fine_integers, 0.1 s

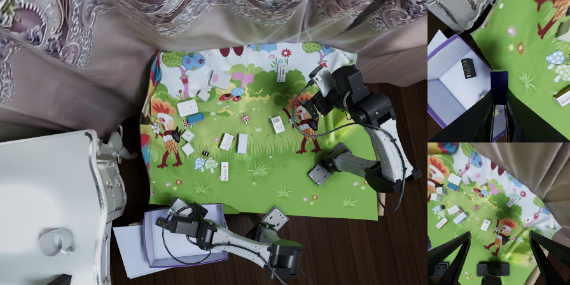R 276 -239 327, 50 -1 -86, -1 -100 0, 98. L 287 350 101, 39 8 -92, 18 -98 0, 17. Camera 335 159 1288, 6 -6 -100, -70 -71 0
27632,-23868,32653,30279,-213,8164,9820,28748,34981,10136,-30259,-2753,-6199,1717

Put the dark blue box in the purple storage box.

27635,-23861,32664,30279,-208,8173,9820,26692,38023,7370,-30201,-3955,-5883,1117
